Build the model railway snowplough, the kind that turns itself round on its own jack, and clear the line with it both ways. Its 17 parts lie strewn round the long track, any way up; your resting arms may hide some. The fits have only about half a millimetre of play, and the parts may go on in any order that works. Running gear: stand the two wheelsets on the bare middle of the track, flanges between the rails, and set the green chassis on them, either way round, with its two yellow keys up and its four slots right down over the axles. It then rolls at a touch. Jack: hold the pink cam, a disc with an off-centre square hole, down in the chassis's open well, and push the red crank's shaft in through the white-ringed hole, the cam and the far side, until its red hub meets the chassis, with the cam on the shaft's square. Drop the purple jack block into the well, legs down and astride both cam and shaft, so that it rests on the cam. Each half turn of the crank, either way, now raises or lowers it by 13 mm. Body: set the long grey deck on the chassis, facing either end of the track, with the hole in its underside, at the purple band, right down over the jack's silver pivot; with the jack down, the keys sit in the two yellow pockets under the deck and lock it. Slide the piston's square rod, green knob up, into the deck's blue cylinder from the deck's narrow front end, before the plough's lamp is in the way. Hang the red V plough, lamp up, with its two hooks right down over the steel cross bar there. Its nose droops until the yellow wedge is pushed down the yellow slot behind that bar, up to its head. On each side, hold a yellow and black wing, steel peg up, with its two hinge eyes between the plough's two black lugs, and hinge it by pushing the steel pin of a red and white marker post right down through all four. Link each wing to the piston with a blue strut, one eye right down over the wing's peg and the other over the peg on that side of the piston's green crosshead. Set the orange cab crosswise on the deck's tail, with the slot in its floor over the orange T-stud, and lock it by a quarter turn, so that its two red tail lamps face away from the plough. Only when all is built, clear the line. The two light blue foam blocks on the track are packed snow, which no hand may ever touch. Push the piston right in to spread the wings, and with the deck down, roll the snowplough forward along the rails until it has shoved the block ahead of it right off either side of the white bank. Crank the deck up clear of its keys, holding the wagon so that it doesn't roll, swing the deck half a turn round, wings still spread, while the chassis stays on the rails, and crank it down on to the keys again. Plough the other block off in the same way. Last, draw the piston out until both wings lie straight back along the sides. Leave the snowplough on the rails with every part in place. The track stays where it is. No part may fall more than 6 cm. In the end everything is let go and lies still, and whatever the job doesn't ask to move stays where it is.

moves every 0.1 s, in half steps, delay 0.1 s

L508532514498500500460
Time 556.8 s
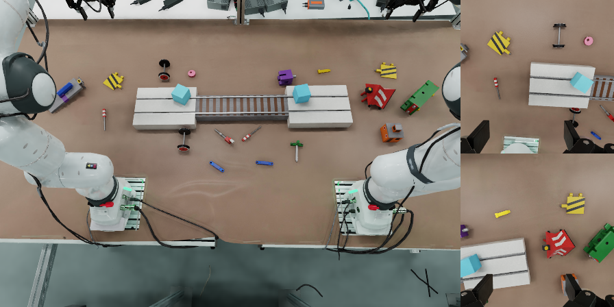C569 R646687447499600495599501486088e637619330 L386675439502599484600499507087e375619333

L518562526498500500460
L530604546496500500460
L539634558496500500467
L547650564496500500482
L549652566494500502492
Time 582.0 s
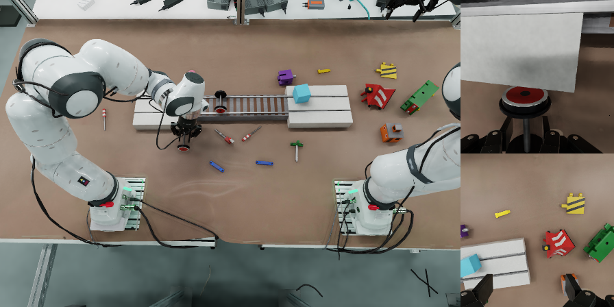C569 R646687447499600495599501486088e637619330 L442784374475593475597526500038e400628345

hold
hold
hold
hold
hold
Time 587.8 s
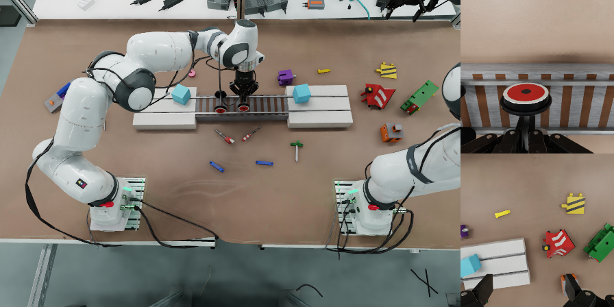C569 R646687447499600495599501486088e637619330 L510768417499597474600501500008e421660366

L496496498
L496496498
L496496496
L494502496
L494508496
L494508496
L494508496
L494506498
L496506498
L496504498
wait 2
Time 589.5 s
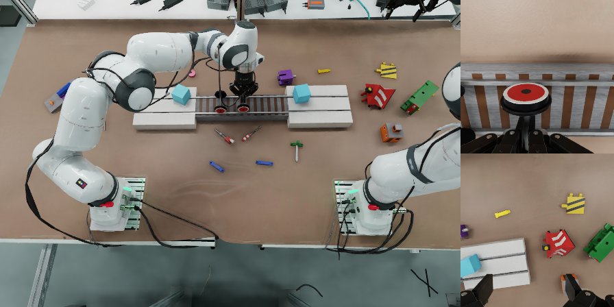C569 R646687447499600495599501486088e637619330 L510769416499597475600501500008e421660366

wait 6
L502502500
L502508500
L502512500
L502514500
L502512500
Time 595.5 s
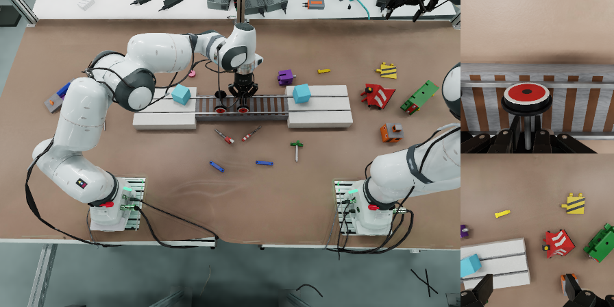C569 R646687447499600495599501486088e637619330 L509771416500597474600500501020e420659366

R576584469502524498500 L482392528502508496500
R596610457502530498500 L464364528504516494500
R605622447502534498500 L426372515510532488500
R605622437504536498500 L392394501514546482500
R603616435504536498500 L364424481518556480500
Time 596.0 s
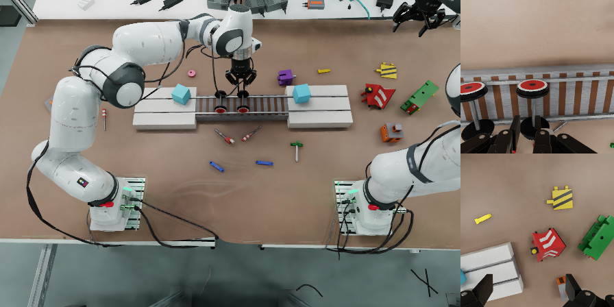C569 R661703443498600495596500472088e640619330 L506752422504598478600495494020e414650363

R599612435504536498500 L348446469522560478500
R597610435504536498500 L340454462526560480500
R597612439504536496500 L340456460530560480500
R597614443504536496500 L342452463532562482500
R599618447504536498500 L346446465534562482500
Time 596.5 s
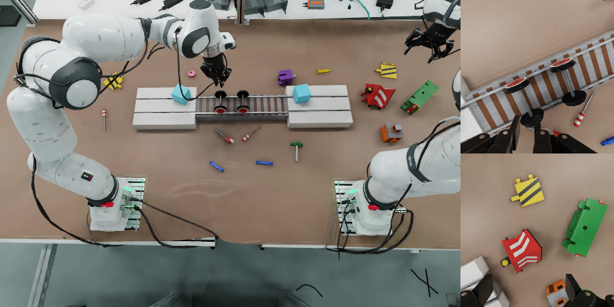C569 R681725434498600497588500452088e643619329 L481742419512599489590484458020e396629348

R600622451504536498500 L350444469534562484500
R600624453502536498500 L354440471536562486500
R594622457502536500500 L362440473538558488500
R588618463504534502500 L370440477538556488500
R570610473504530502500 L388444481534550490500
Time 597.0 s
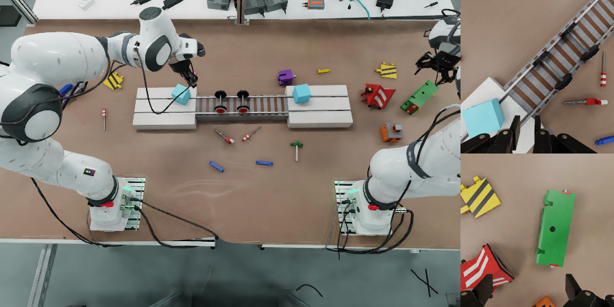C569 R702746424500600498576499435088e648621335 L454734414521598502567487427020e384618323

R556602479504524502500 L402448483532546492500
R530588488502516502500 L426454489526538494500
R512578494502508502500 L446458491522532494500
R500550500 L476466496516524496500
R496528502 L498474498510516496500
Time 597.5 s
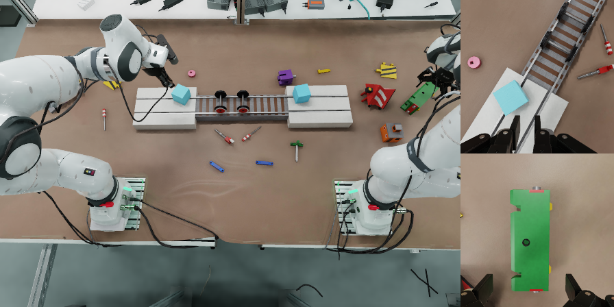C569 R711763420499600498567499426088e653626345 L435729412525596512549498413020e378617304

R494510504 L514478500506512496500
R494500506 L520480504504510496500
R494500506506500502500 L520480506504510496500
R494500506 L518480508504510496500
R494500502 L516482506502508496500
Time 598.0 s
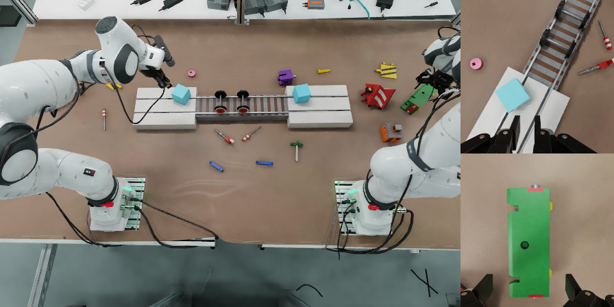C569 R711766420499600498567499426088e653627347 L434728411526596513545500411020e376617301

R494500498 L512484506
R496502496 L508488506
R496500494 L504494502
R498500494
R498498496 L500502496
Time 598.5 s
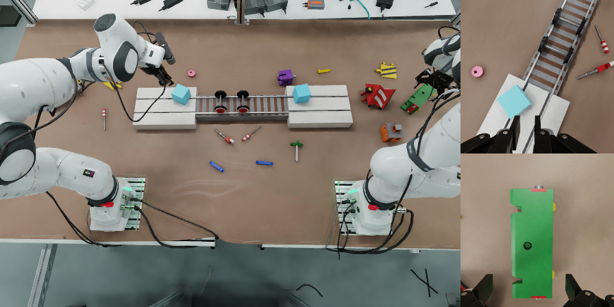C569 R710766421499600500567501426088e653627347 L436725412528595514543501410020e376617301

R498496498 L500504496
R498496500
R498496500
R498496500
R500496498
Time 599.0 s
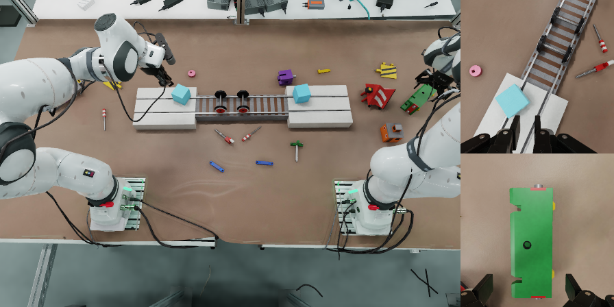C569 R710766421499600500567501426088e653627346 L436725411528595513542500409020e376617301

hold
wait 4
R500506500
R500512500
R500514500
R502518502
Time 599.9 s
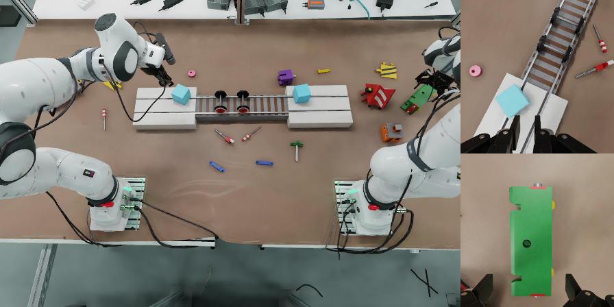C569 R710766420499600500567501426088e653627346 L436725411528595513542500409020e376617301

R506522504
R506522504
R508526506
R510530506
R510530506
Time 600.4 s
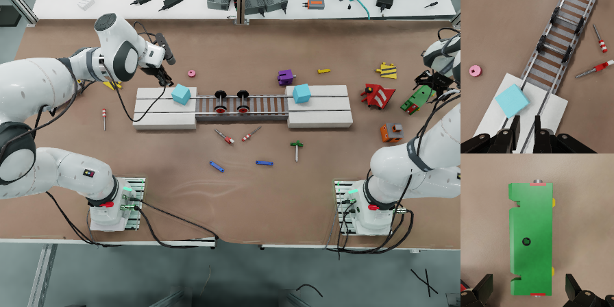C569 R710767419498600500567502426088e653627346 L436726411528595513542500409020e376617301

R510534506
R510534508
R508534508
R508534508
R510536508
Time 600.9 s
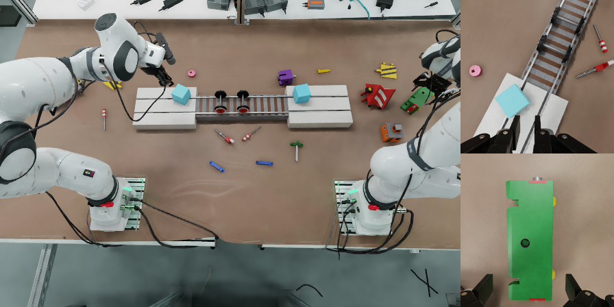C569 R710770419498600500567502426088e654628348 L436726412528595513543500409020e376617301

R510534508
R510534508
R510536508
R510534508
R510534508
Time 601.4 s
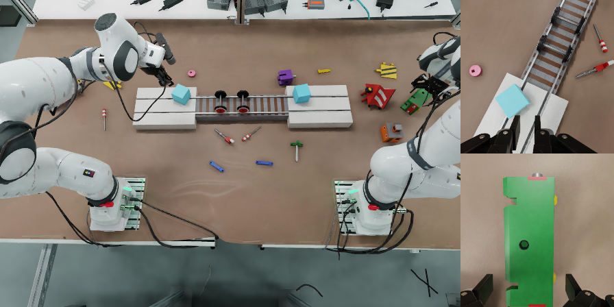C569 R710773419498600500567502426088e655629350 L436726412528595513543500410020e376617301

R510536508
R510534510
R510528510
R510524510
R510518510
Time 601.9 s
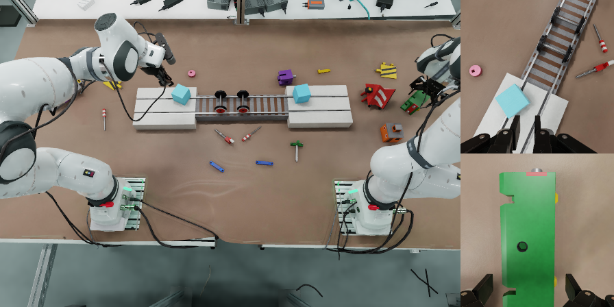C569 R710776419498600500567501426088e655630351 L436726412528595513543500410020e376617301

R510516510
R510516510
R510516510
R510516510
R508512510
R506508508
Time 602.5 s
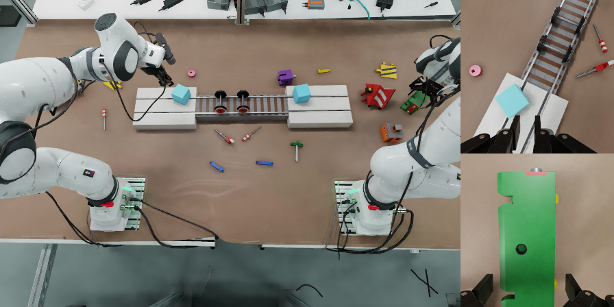C569 R710778419499600500567501426088e656631352 L436726412528595513543500410020e376617301

R504502506
hold
hold
R498496498
R496496496
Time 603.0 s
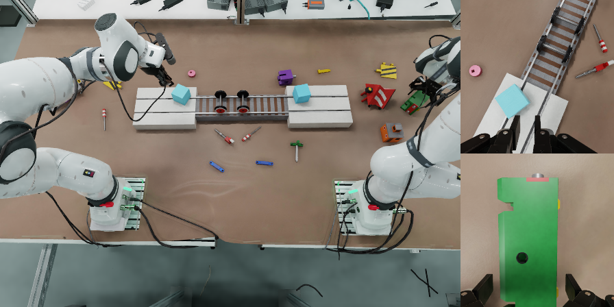C569 R711779421499600500567501426088e656633354 L436726411528595513542500409020e376617301

R496496496
R496496496
R496496496
R496496496
R496496496
R496496496
R496496496
R496496496
R496496496
R496496496
R496498496
R496498496
R498498496500500500460
R498500498500498500460
R500500500500498500460
R500500500500498500460
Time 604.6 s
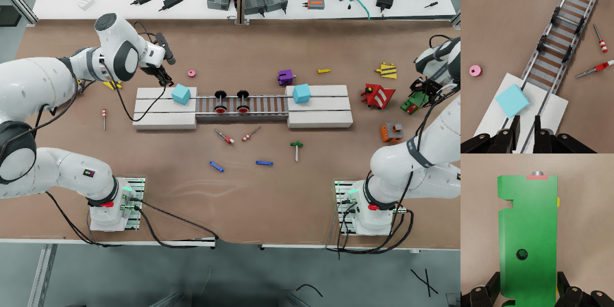C569 R711778420499600500567501426066e656632353 L436726412528595513543500409020e376617301

R502502502500500500460
R502502502500500500460
R502502502500500500460
hold
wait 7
R500466502 L514494502490480496540
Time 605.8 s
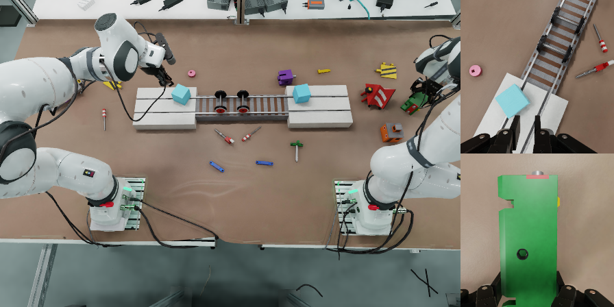C569 R710778420499600500567501426062e656632353 L436726412528595513543500409020e376617301

R498430502500498500490 L530488506478460492540
R468394500504486500490 L552478508462436490540
R442362499510476498490 L570474513448422488540
R412350497514464494490 L580474519440414487540
R384352487518458492490 L586478525436410487530
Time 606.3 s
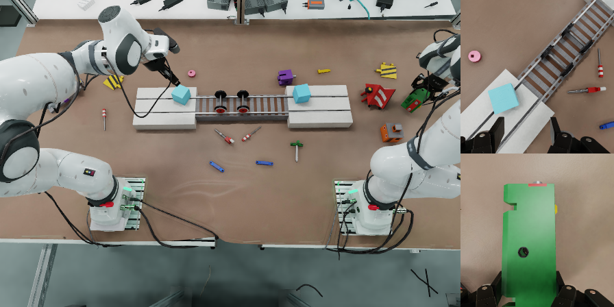C569 R707770421496600501572503430062e653628347 L442721411529595508570484430064e378617304

R368362481520452492490 L586482529434410491518
R364372477520450490490 L586484529432408495506
R370376477520450488490 L588482527432410499500
R374378479522452486490 L588480527430410501500
R376380483524452486490 L588478525430410505500
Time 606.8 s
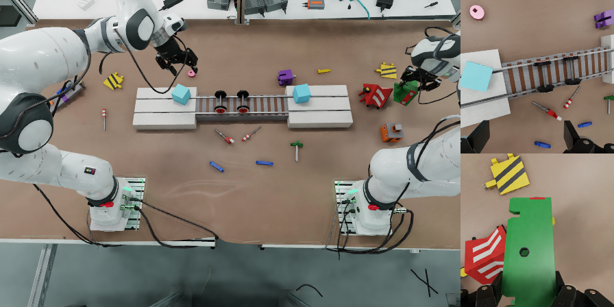C569 R683750420496599510589508455062e643618324 L456716414533594490594466493087e382617318

R376380485524452486490 L586476525430412507500
R374392485524450484490 L586476525428412511500
R370402487526448482490 L586476523428414515500
R364420487526448480490 L586476523426416519500
R362434489528446480490 L588478523426418521500
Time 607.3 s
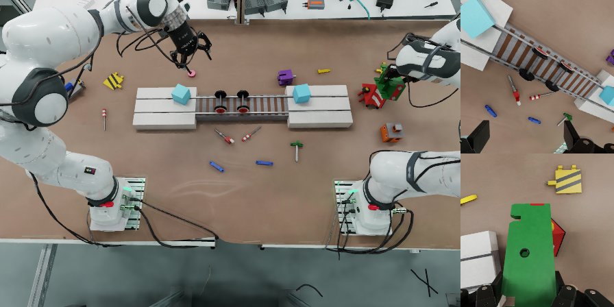C569 R658736417497598519599506485062e636617302 L470710416538589473579484559087e385621334

R360444493530446478490 L588480523426422525500
R362448497532446478490 L588482521428426527500
R362448501532446476490 L582484521432432529500
R360446503534446476490 L578488519436438529500
R358444505534446476490 L570492517440446527500
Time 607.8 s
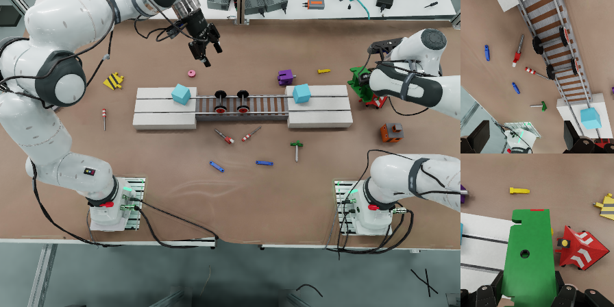C569 R631733414499596529598495520062e635619288 L484704419542580457539527588087e390628350

R356442507534448476490 L564496515446450527500
R356442507534448476490 L558506509452458526500
R354440509534450476490 L556512503458466524500
R352440509534450476490 L548526490470478516500
R348438509534452476490 L542538482482488510500
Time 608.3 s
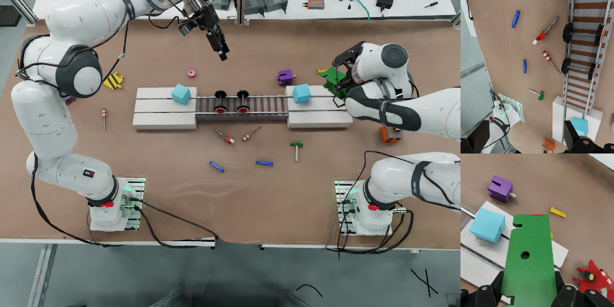C569 R605730411501591541583477550062e633621283 L495702420545572448505556583087e394635359

R344438511534454476490 L528536486490496506500
R340436512534454476490 L516528492494498504500
R334436516534454474490 L510520500
R334436520532454474490 L506516504
R332440524530456474490 L506516504
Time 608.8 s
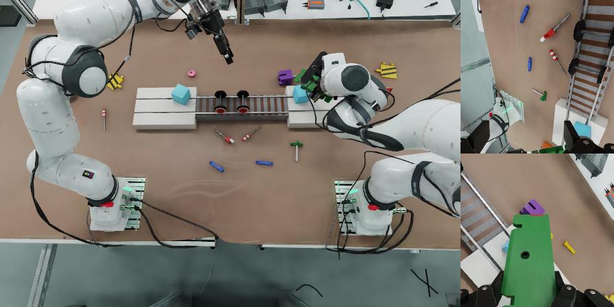C569 R579727408503584554557454568062e627622281 L498705417544571445501561579087e396637361

R328442524528456474490 L506516504
R324444524526456474490 L506516502
R324444522526458474490 L506512502
R324442520526458472490 L506506502
R324440520526460470490 L504500504
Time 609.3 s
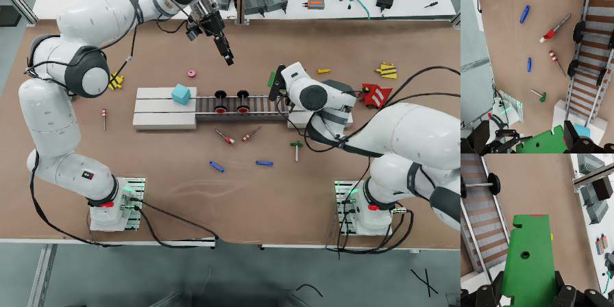C569 R552725407503576565523436573062e616623284 L499707417544571445500562579087e397638361

R330438520526464470490 L502498504
R334436518524466472490 L500496504
R350434521522470478490e459500560
R364432521522474482490
R388430523520478486490
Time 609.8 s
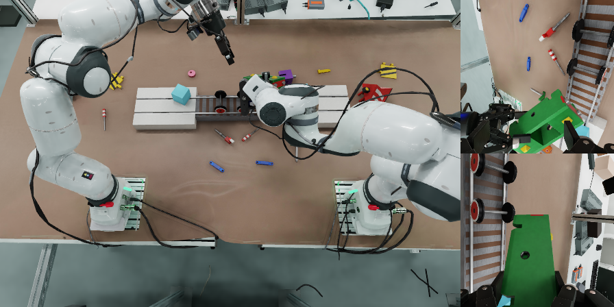C569 R527723405504568573491427568062e606624291 L499707418545571445500561579087e398638361

R404430525518482490490
R430432525516486494490
R448434526514490500490
R462436524512494502490
R468438524512496504490
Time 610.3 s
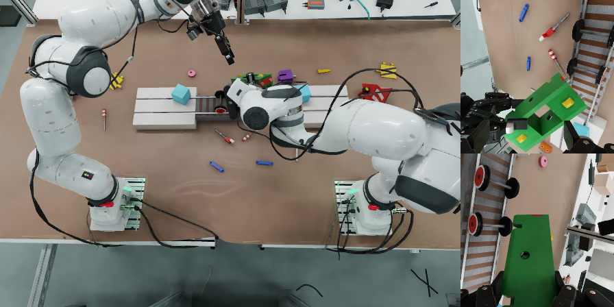C569 R517722405504566575480427565062e601625294 L499707418545571445500561579087e398638361

R468440522512496506490
R466442520512496506490
R470446518510496506490
R482462514508498506490
R494480506
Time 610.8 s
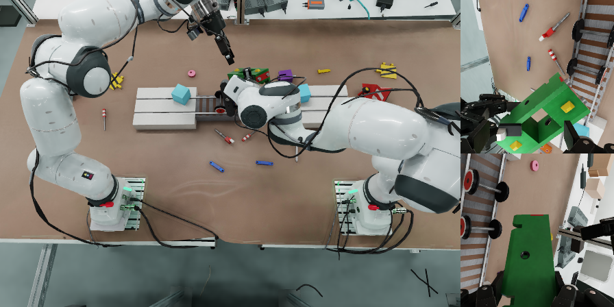C569 R513716407501562578479424561062e601625295 L499707418545571445500562579087e398638361

hold
R504506494
R502508492
R504510490
R504508494
